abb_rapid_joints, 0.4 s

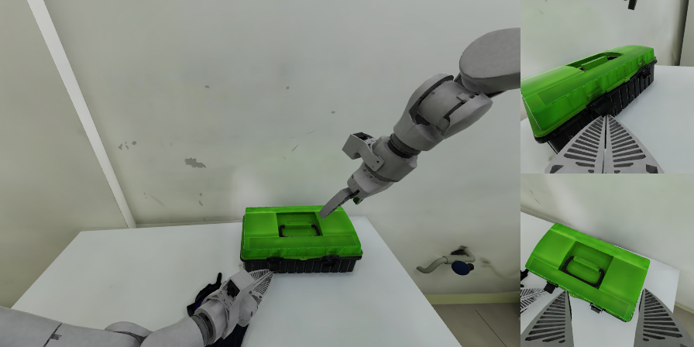R joints 97 -61 -145 -120 134 -49 -25, 504 -198 246, 36 19 -91, 46 -89 -1, 118. L joints -12 67 128 -133 -38 -7 44, 426 1 63, 72 -58 -38, -68 -70 -20, 0. Base. Camera 46 26 626, 86 0 -50, -1 -100 -1
T_ROB_R: MoveAbsJ [97.1,-61.0,-145.4,-119.7,133.7,-49.2,-24.7], vmax, fine, tool0;
T_ROB_R: g_MoveTo 118.1;
T_ROB_L: MoveAbsJ [-12.1,67.2,128.1,-132.7,-38.2,-7.4,43.9], vmax, fine, tool0;
T_ROB_L: g_MoveTo 0.0;
Set_base [0.0,0.0,0.0];

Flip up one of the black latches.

T_ROB_R: g_MoveTo 119.9;
T_ROB_L: MoveAbsJ [-11.6,68.3,127.4,-134.0,-43.5,-11.9,42.6], vmax, fine, tool0;
Set_base [0.0,0.1,0.0];
